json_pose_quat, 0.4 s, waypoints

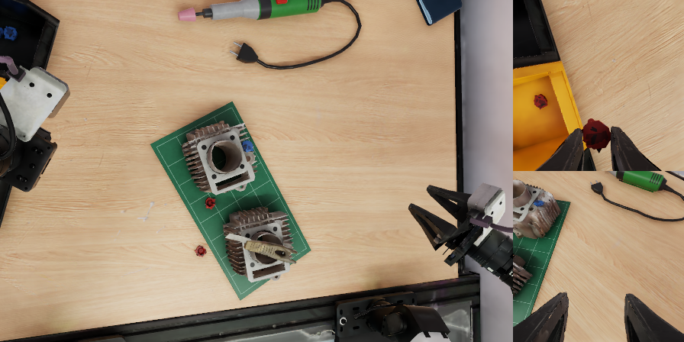R 255 -253 220, 60 48 -64, 63 -78 1, 41. L 363 316 136, 27 -20 -94, -52 -85 3, 19. Camera 306 207 714, 0 -33 -94, -2 -94 33
{"right": {"position": [0.255, -0.253, 0.220], "rotation": [0.137, -0.852, -0.306, -0.402], "gripper": 0.041}, "left": {"position": [0.363, 0.316, 0.136], "rotation": [0.062, 0.950, -0.264, 0.158], "gripper": 0.019}}

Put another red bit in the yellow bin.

{"right": {"rotation": [0.138, -0.852, -0.306, -0.402], "gripper": 0.042}, "left": {"position": [0.383, 0.372, 0.131], "rotation": [0.040, 0.968, -0.218, 0.116], "gripper": 0.015}}
